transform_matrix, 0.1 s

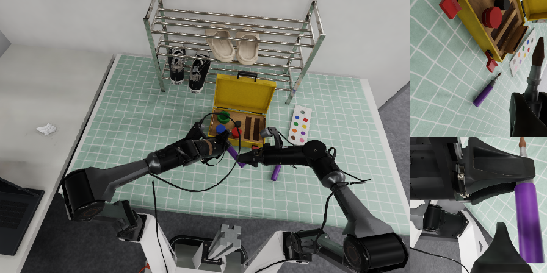R 215 -66 228, 10 84 -54, 52 -51 -69, 41. L 260 -7 214, 51 -51 -69, 47 -51 72, 17. Camera -117 40 910, 50 3 -87, 11 -99 3
right matrix: 0.848 0.521 0.099 0.215 0.214 -0.507 0.835 -0.066 0.485 -0.687 -0.541 0.228; gripper: 0.041
left matrix: 0.721 0.467 0.511 0.260 0.692 -0.512 -0.509 -0.007 0.024 0.721 -0.692 0.214; gripper: 0.017

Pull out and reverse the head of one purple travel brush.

right matrix: 0.864 0.493 0.107 0.218 0.198 -0.526 0.827 -0.060 0.464 -0.693 -0.552 0.217; gripper: 0.040
left matrix: 0.721 0.468 0.511 0.260 0.692 -0.510 -0.510 -0.007 0.021 0.722 -0.692 0.214; gripper: 0.000
